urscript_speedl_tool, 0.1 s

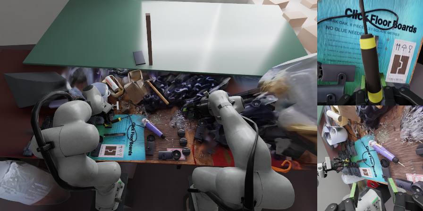R 176 947 570, -73 64 21, 62 77 -18, 60. L -361 1107 585, 16 97 -16, 29 -20 -94, 28. Camera 1260, 0 83 55, 100 1 0

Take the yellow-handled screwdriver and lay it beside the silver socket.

speedl(in_tool([0.000, 0.000, 0.000, 0.00, 0.00, 0.00]), a=5) # right
rq_move(81) # right
speedl(in_tool([-0.249, -0.072, 0.039, 0.44, -0.37, 0.60]), a=5) # left
rq_move(254) # left
